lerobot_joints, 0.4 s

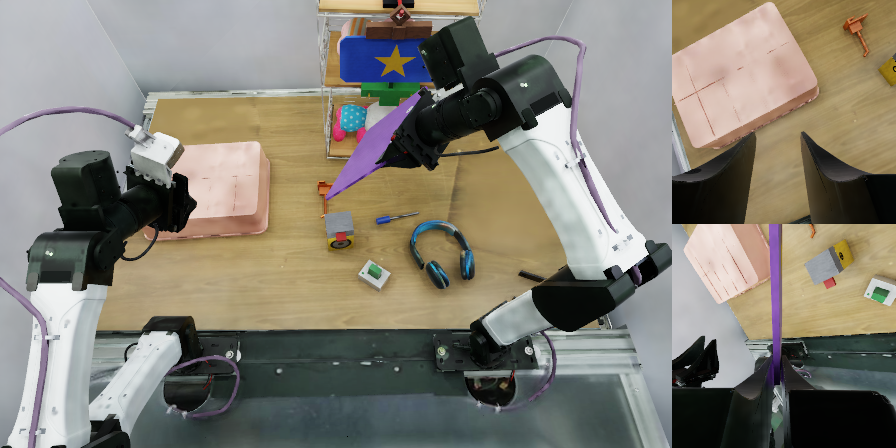R joints 31 84 110 -81 -8 67, 241 -92 348, 40 42 -81, -42 -70 -57, 4. L joints -2 41 59 -50 15 17, 223 265 272, 81 -28 -52, -39 -91 -11, 38. Camera -167 -19 861, 49 2 -87, -1 -100 -2
{"right_j1.pos": 31.5, "right_j2.pos": 84.5, "right_j3.pos": 109.9, "right_j4.pos": -80.6, "right_j5.pos": -8.3, "right_j6.pos": 67.2, "right_grip.pos": 5, "left_j1.pos": -2.1, "left_j2.pos": 41.1, "left_j3.pos": 58.6, "left_j4.pos": -49.6, "left_j5.pos": 15.3, "left_j6.pos": 17.3, "left_grip.pos": 47}

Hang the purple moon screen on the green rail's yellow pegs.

{"right_j1.pos": 31.6, "right_j2.pos": 84.9, "right_j3.pos": 110.4, "right_j4.pos": -80.9, "right_j5.pos": -8.1, "right_j6.pos": 67.3, "right_grip.pos": 0, "left_j1.pos": -33.2, "left_j2.pos": 38.2, "left_j3.pos": 49.7, "left_j4.pos": -34.2, "left_j5.pos": -13.9, "left_j6.pos": 11.0, "left_grip.pos": 49}
